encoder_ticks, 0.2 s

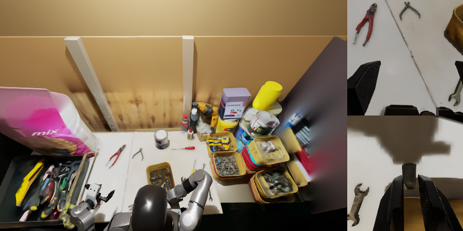R joints -100 -44 120 -43 -24 6 52, 128 -73 48, -3 0 -100, -32 95 1, 14. L joints 23 39 73 -46 -19 72 -79, 160 291 187, 76 -27 -59, -31 -95 4, 82. Camera -50 -61 1051, 66 0 -75, 3 -100 2
915,1553,3416,1564,1772,2116,2636,14,2306,2489,2882,1525,1836,2862,1146,82

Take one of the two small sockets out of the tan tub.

962,1582,3449,1604,1719,2141,2617,0,2306,2489,2882,1525,1836,2862,1146,82
